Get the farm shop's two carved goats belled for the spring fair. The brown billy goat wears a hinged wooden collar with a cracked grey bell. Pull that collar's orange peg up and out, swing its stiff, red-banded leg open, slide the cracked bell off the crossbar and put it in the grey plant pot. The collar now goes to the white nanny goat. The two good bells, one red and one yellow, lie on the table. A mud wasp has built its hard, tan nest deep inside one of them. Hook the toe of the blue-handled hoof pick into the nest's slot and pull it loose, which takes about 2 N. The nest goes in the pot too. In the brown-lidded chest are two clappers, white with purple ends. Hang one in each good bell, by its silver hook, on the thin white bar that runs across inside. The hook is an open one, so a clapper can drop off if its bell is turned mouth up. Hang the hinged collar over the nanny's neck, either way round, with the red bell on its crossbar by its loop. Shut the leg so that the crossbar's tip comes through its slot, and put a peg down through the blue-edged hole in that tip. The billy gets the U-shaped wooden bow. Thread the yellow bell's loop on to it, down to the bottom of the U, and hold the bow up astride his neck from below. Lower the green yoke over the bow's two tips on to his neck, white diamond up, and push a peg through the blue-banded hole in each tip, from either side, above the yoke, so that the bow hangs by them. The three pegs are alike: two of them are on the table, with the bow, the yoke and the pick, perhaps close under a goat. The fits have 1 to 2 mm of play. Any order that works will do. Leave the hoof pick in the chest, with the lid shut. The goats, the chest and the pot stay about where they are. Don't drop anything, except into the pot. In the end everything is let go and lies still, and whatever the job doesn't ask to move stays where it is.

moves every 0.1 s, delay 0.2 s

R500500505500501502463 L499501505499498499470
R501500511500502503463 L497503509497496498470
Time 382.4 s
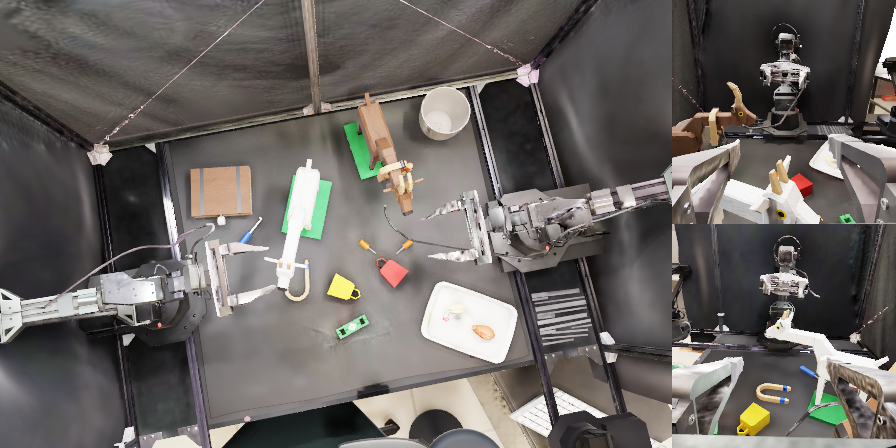C580 R548765283402506481519506402072 L470762269598504520480503598071

R503501524502504506476 L494503520494491497481
R504499534504506509495 L491506528492486496500
R508499539506506509500 L488507533490483496500
R511498539506504507500 L486508533488483497500
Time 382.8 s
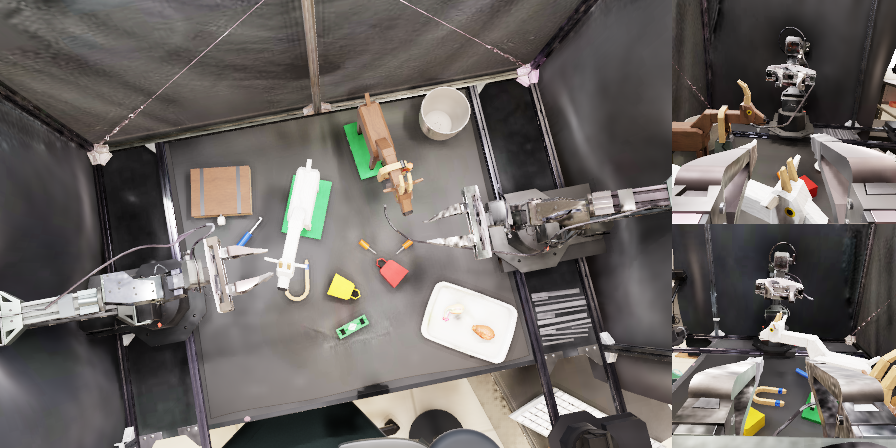C580 R548765288401501484516505401035 L469763273597502526474507596042

R508499525505502504500 L490506522490489498500
R508503525505500501500 L489508521491489499500
R509505526504498499500 L486509524491487500500
R507504526 L489507519493489500500
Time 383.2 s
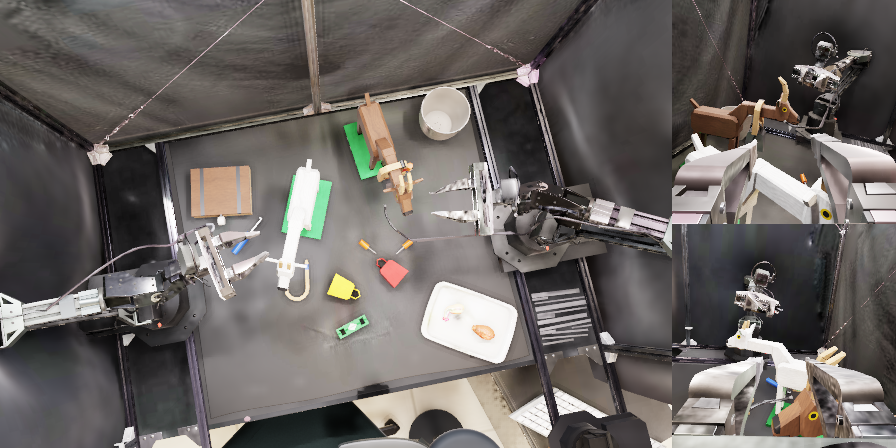C580 R551764301401494490509511401035 L465765282591504541459518589042

R506507528502499496500 L488510518492489501500
R504510527501495494500 L487513519491488502500
R504507527500498496500 L491511514492491501500
R503512525499497496500 L491514513492491502500
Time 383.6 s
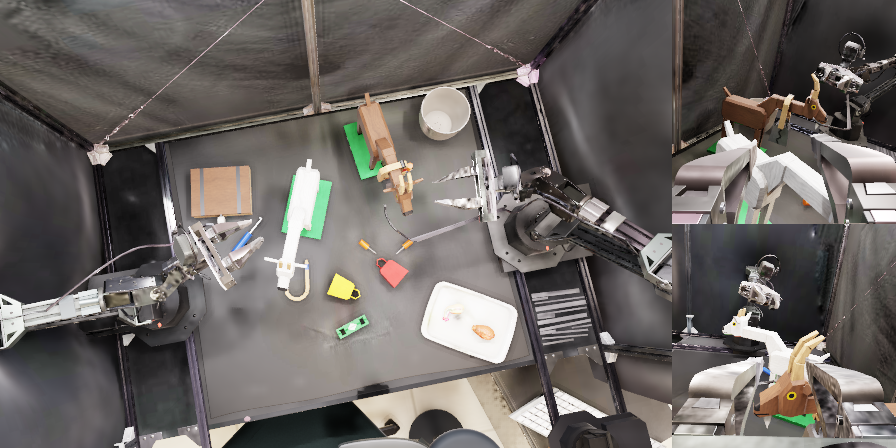C580 R554768309401498488512513402035 L461769290584509553446524581042

R502519523499495494500 L490518513492490504500
R502517523499496495500 L492516511493492504500
R501521523498496495500 L492518508493492505500
R499526521498494494500 L492519508493492506500
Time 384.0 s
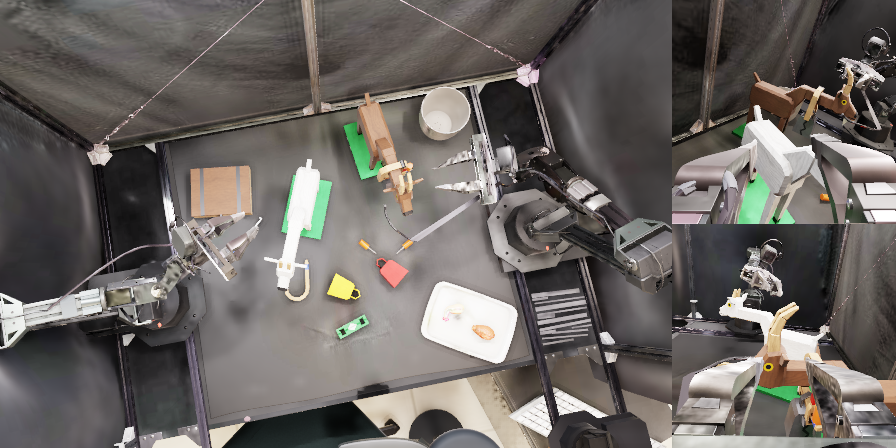C580 R556775319402507484517510402035 L457775295575518563435530569042

R499525520498495494500 L493518506493493506500
R498526519498495495500 L493519506492492506500
R496528520498494495500 L493519505492491506500
R496524518498495496500 L495515503494492505500
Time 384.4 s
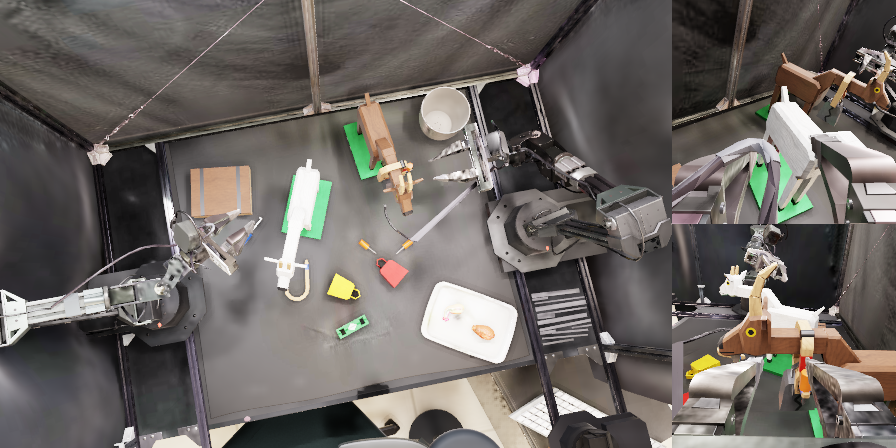C580 R556785325404514476525504403035 L453782298566530568425531559042

R497518514499496497500 L495516503493491506500
R497513512500497498500 L493520503492490508500
R498507508 L491523502490488509500
R499501506 L490524501490488509500
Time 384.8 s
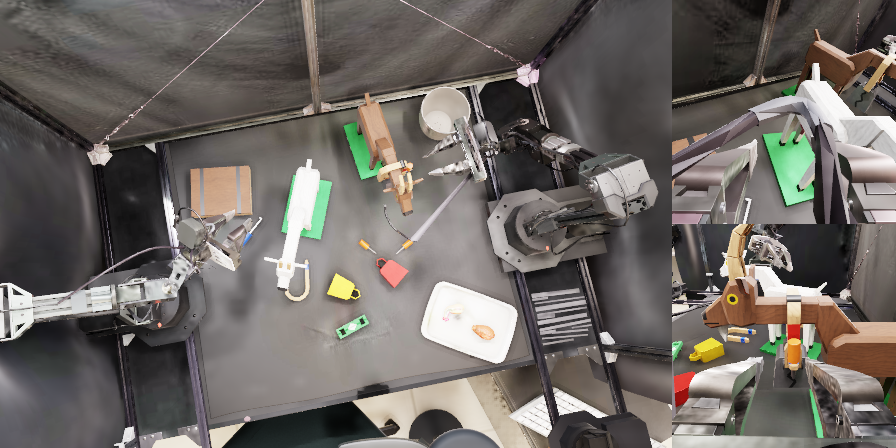C580 R555794330407518470531498405035 L449791300554543572416528546042

R499497504 L489525500490488509500
R499496503 L488526500491487510500
R499496503 L487527499491487510500
R499496503 L486528498491487509500
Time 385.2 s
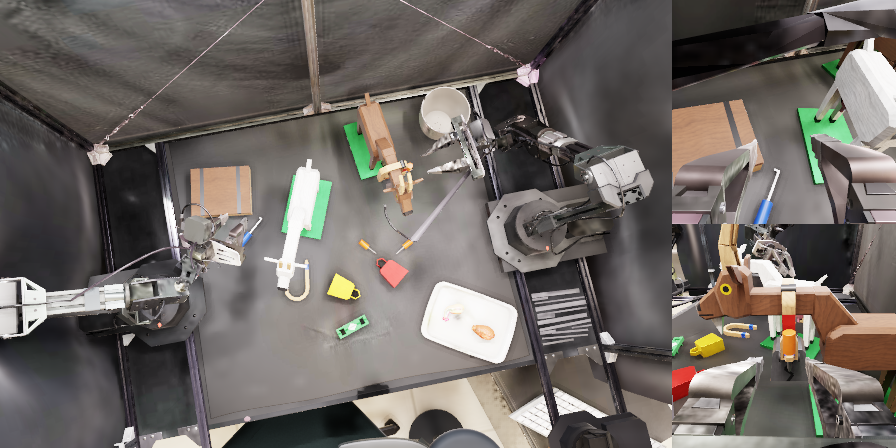C580 R554795331407519469531498405035 L444800301537557573407522530042

R499497502 L484530497491487508500
R499497501 L484529497492488508500
R500497501 L488521498495491505500
L489517499496492504500
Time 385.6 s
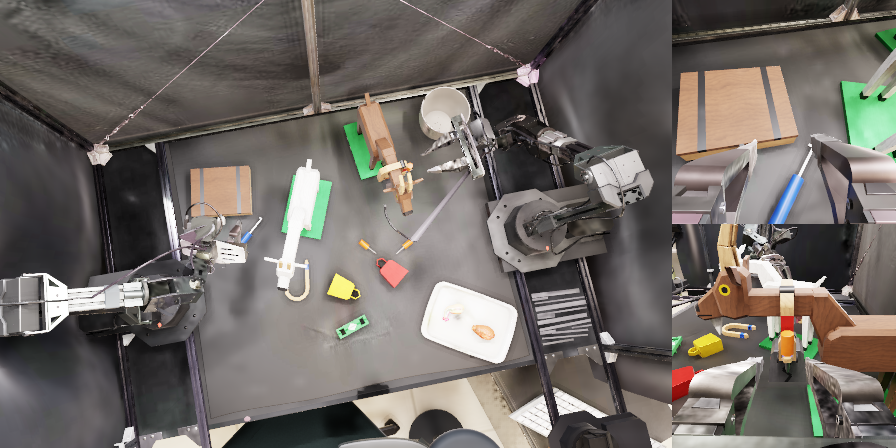C580 R554795331407519469531499405035 L438812299518569570402512513042

L490515499497493504500
L489515499497494504500
L491512499498495503500
L493510499498495501500
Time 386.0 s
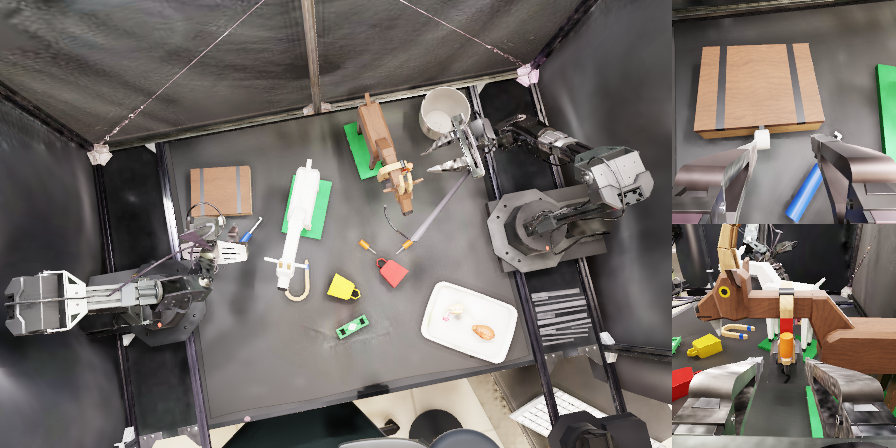C580 R554794331407518469531500405035 L434820299505574567400504503042

L494508499498497501500
L494507500498497501500
L494507500499497501500
L494507500499497501500
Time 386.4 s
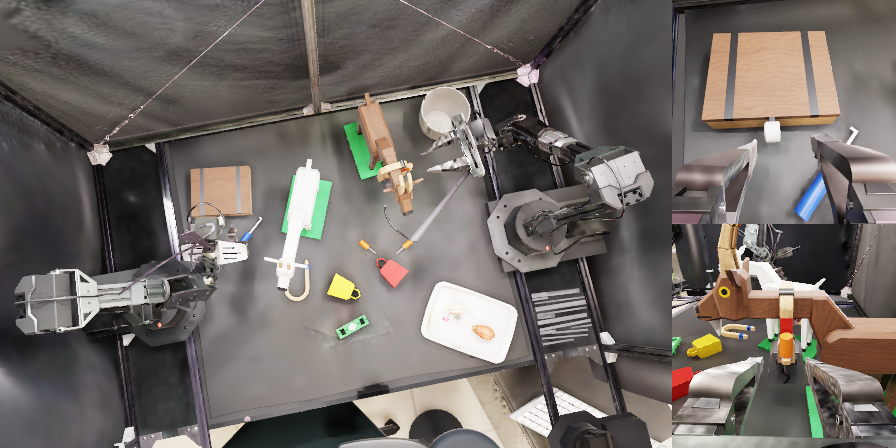C580 R554794331407518469531500405035 L432823298500576566400502499042

L494507499499497501500
L496504500
L497502500
L498500500
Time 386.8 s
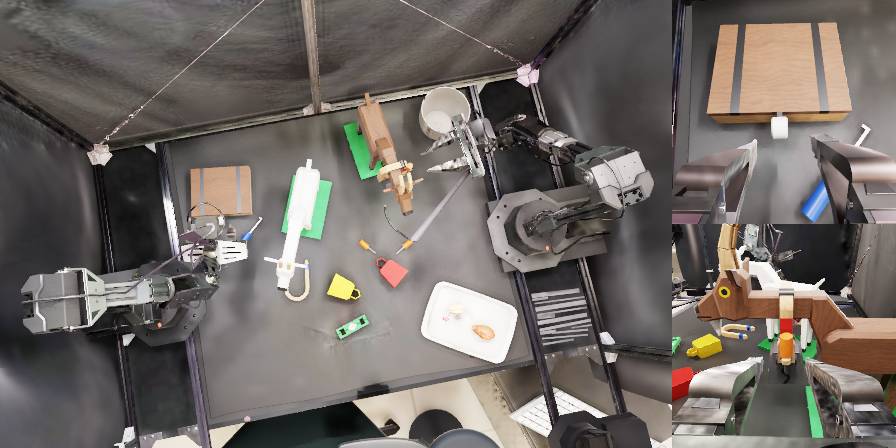C580 R554794331407518469531500405035 L431825298496577564400499495042

L498500500
hold
hold
hold
hold
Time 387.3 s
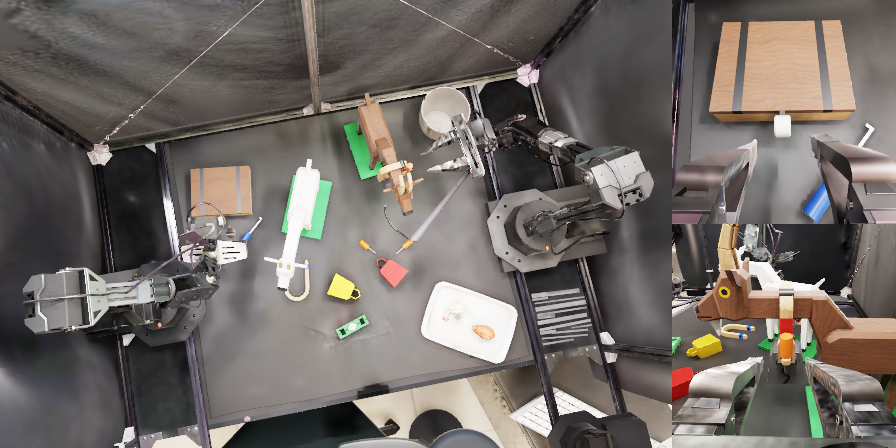C580 R554794331407518469531500405035 L430826298496577564400499495042

hold
hold
hold
hold
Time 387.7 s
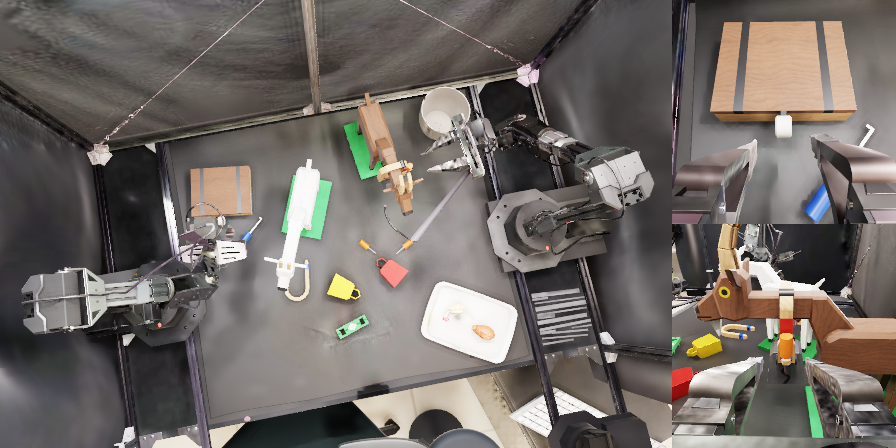C580 R554794331407518469531500405035 L430825298496577564400500495042

R497501499 L500502503
R493502498 L500505505
R486503496 L499511510
R481505493 L498515513
R480505493 L498517514
R480505494 L498516513
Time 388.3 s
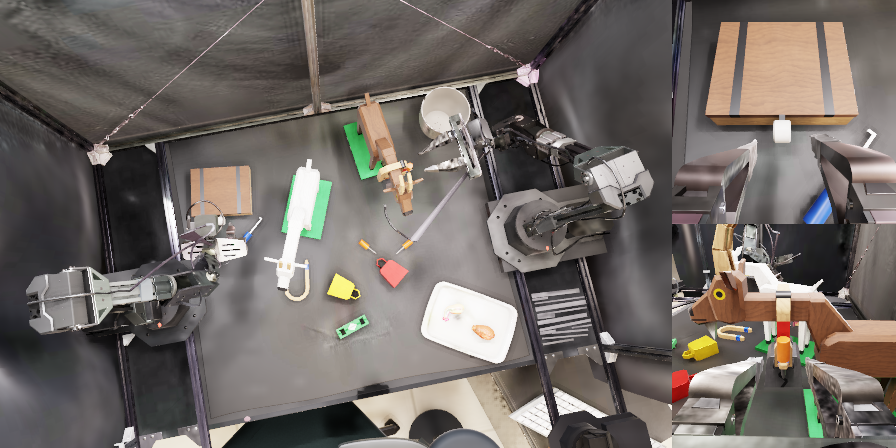C580 R551794331406518470530500405035 L430828301497577564400501494042

R486505496 L499511508
R490504496 L500507505
R495503498 L500503502
R497502498 L500502501
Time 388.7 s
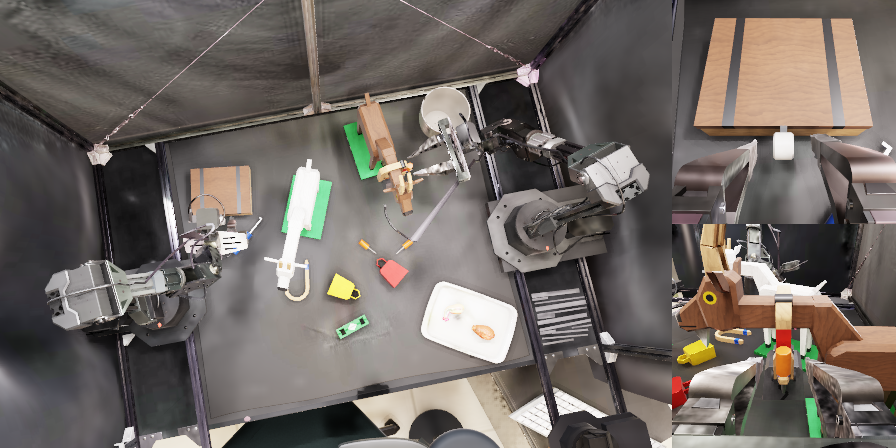C580 R546795329406518470531500405035 L430832304497577564400501494042

R499502499
R499502498
R499502498
R499502498
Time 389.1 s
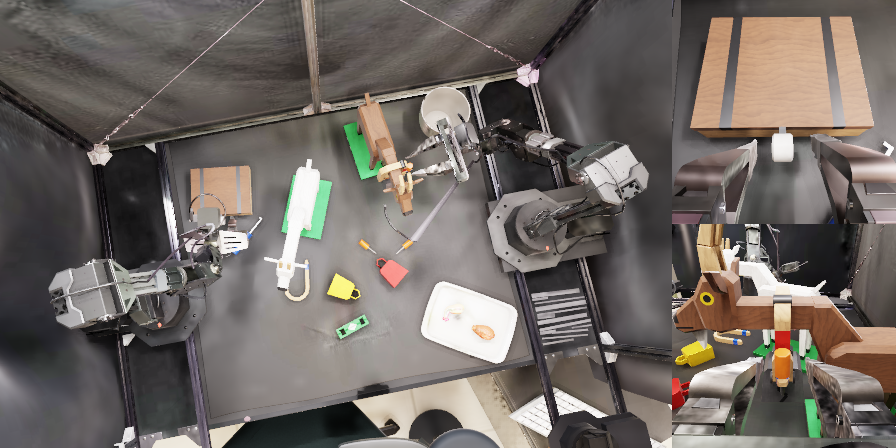C580 R545795329406518470530500405035 L430833305497577564400500495042

R499502498
hold
R499501500501500500470 L499500500500500500465
R499501500501500500470 L500500500500500500465
R499500500501500500483 L500500500500500500477
R500500500500500500494 L500500500500500500492
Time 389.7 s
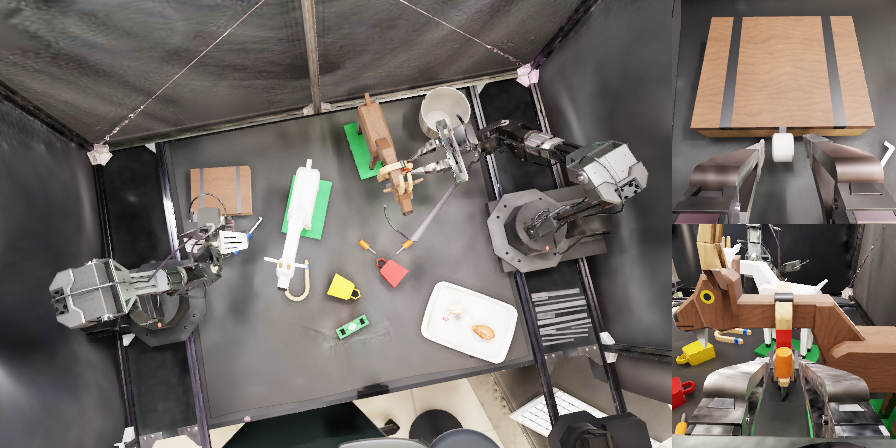C580 R545796329406519470531501405012 L430833305496577564400500495016

R500500500500500500494 L500500500500500500492
R500500500500500501494 L500500500500501500492
hold
hold
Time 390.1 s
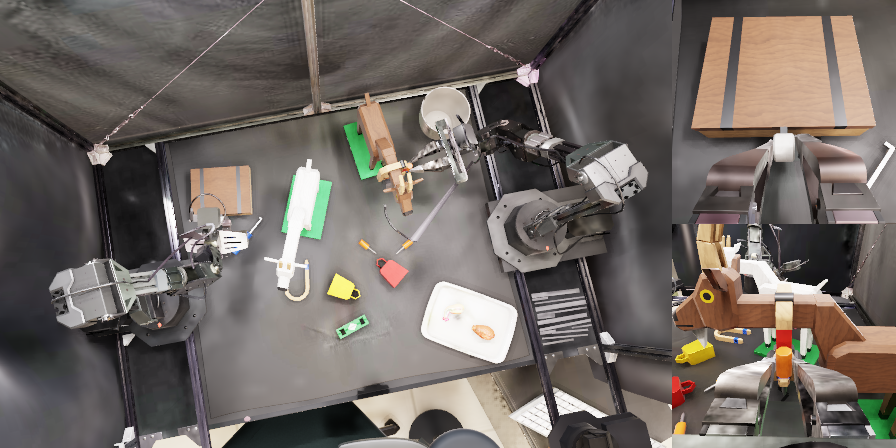C580 R545796329406518470531501405012 L430833305496577564400500495016

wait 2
R501499500
R501498499
R501494500
R501490500
R500485500
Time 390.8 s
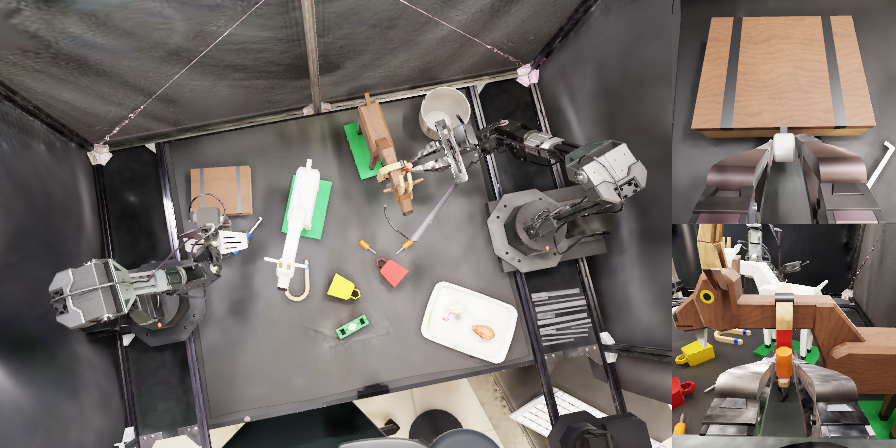C580 R545796329406518470531501405012 L430833305497577564400500495016

R500482501
R500484501
R500487501
R500488502
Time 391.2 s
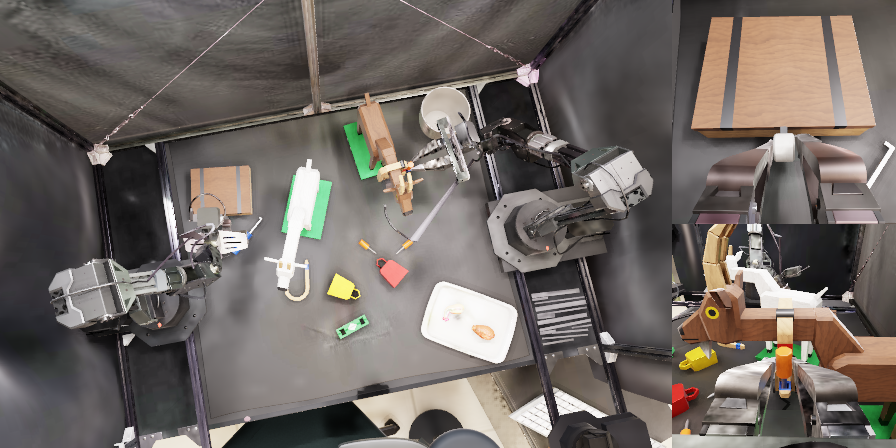C580 R545792329406518469531500405012 L430833305497577564400500495016

R500488502
R500489503
R500491502
R500492502
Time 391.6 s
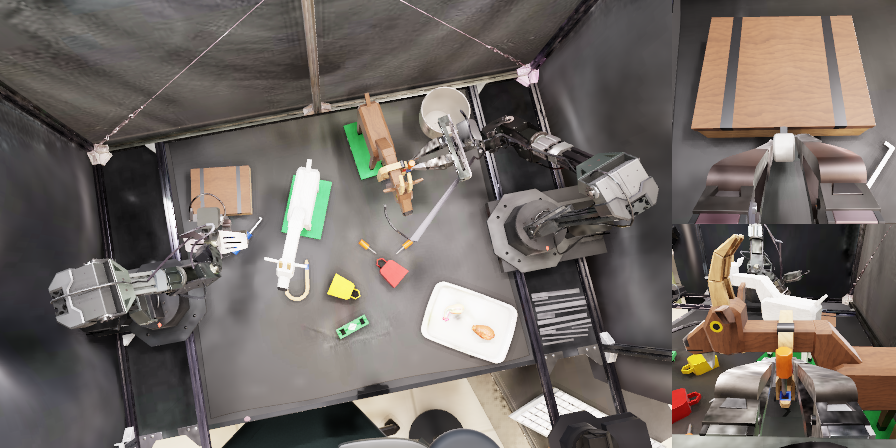C580 R545788328407518469531500405012 L430833305497577564400500495016

R499491502
R499493502
R500495502
R500496502
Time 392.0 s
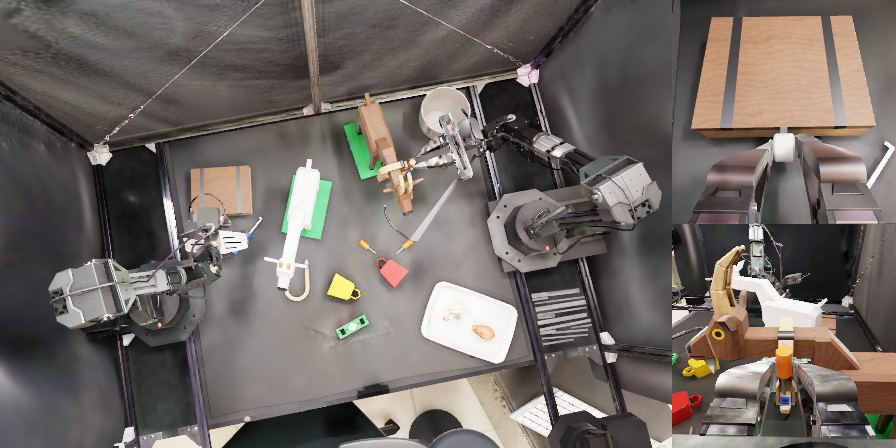C580 R545786329406518469531500405012 L430833305497577564400500495016

R499497502
R499497502
R500497502
R500498501
hold
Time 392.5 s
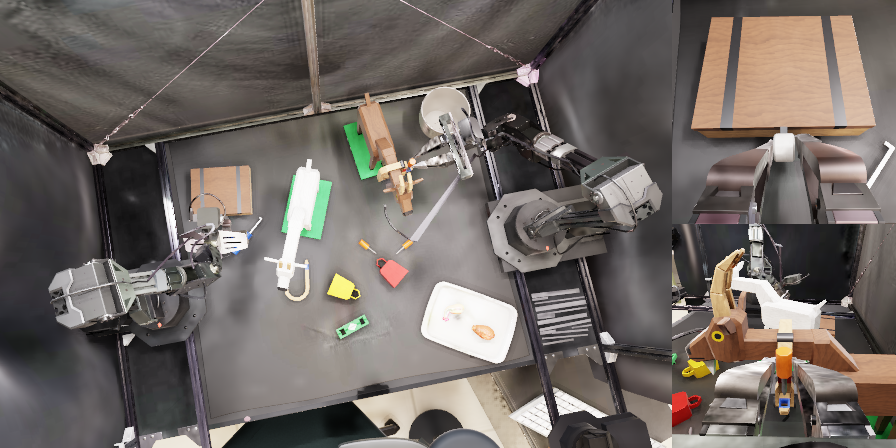C580 R545786329406518469531501405012 L430833305497577564400500495016

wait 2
R505498502 L500496500
R509496503 L500492500
R510491513501503500490 L500483502
R508486521503505500490 L500475503
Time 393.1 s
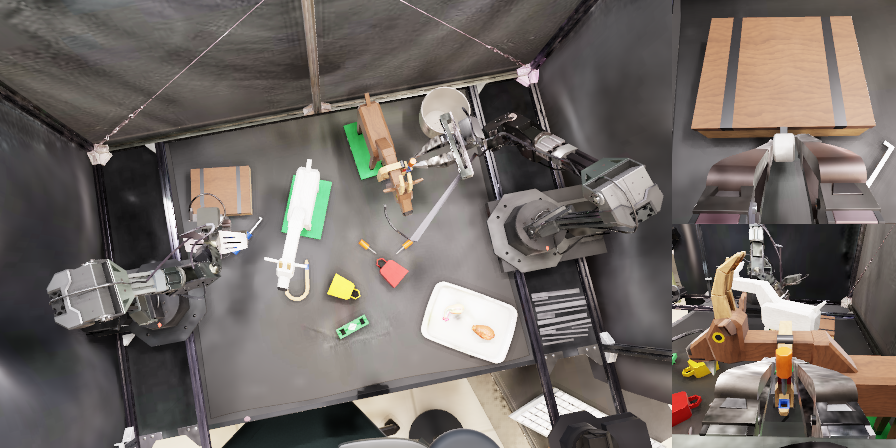C580 R546785329407518469531501405012 L429832304497577564400500496016

R495484527505508500490 L501473506
R484483531506510500490 L501474508
R479485528505510501490 L501477509
R473485524506509501490 L502478510
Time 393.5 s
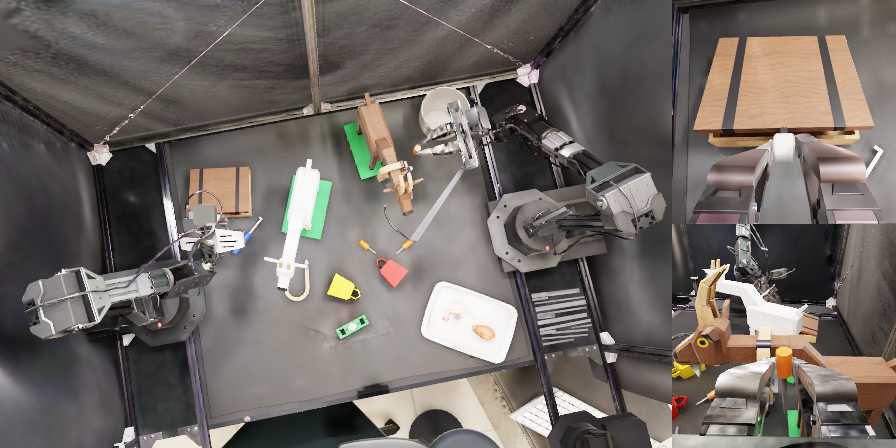C580 R546780338404520479522506403012 L429824305498577564400499497016

R469486523505510501490 L502478512
R467489521505510500490 L502478512
R464490519504511500490 L501478514
R462492517505511499490 L502477516
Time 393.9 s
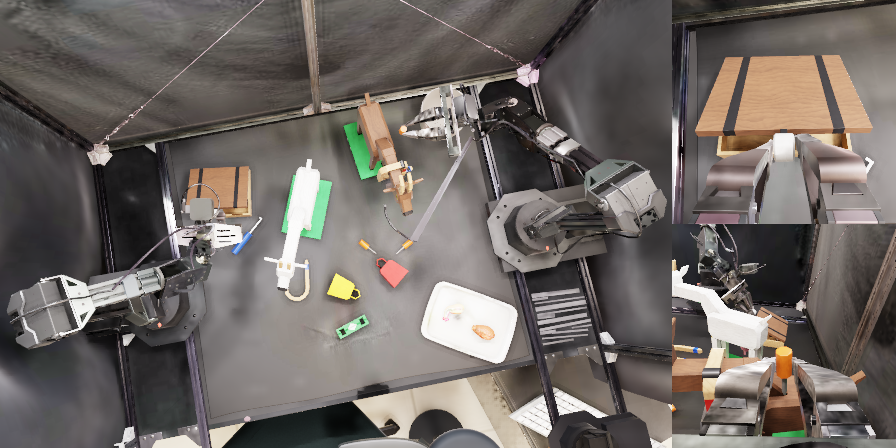C580 R536775346402520492511513401012 L429818308497577563400499497016

R460492515505511499490 L502478517
R459491510505511498490 L501479518
R458491507505512497490 L501479519
R459491504506511496490 L501480520
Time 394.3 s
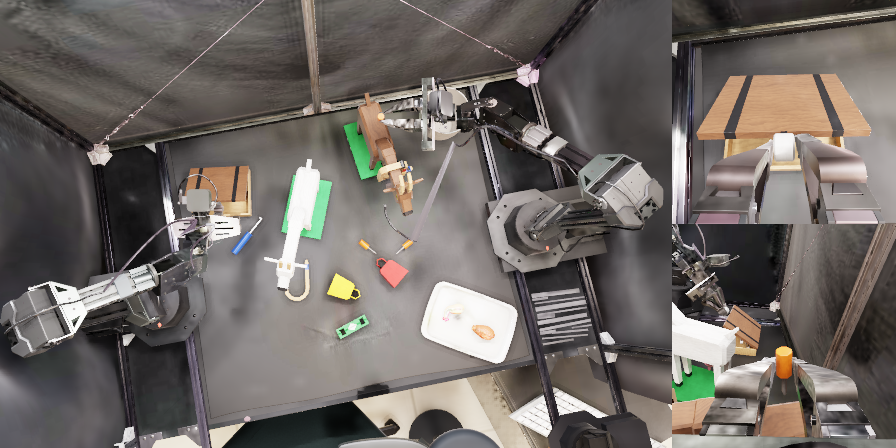C580 R525772351402521505499519402012 L429813311497577563400499497016

R460493497506511494490 L501481521
R461492492505511493490 L502481523
R464493487504510493490 L501482522
R469495479504509491490 L501483523
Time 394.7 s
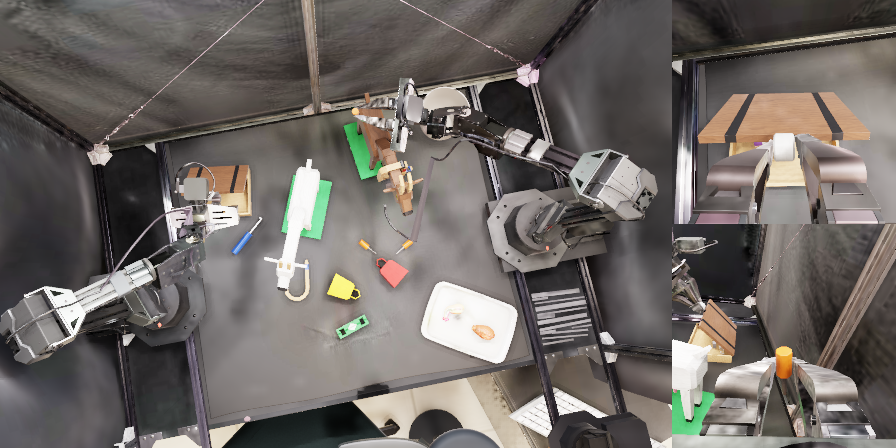C580 R509769352406527522485527405012 L428807317497577563400499497016

R473498473504509489490 L501484525
R477499471504507489490 L501486524
R484501466503505488490 L501488525
R491505463500504487490 L501488526
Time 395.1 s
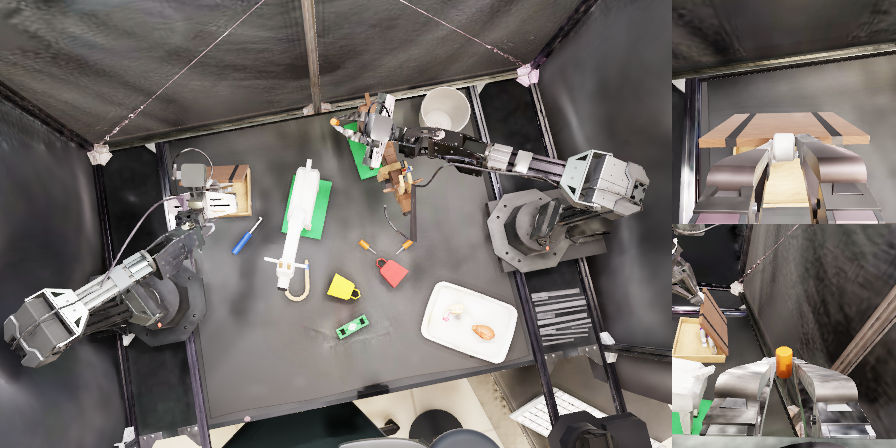C580 R499768343413536533479535409012 L428803324497577564400499497016

R494506463499503487490 L500489525
R498509461499501487490 L500491525
R502511462500501487490 L500493526
R503511463500500487490 L500493526
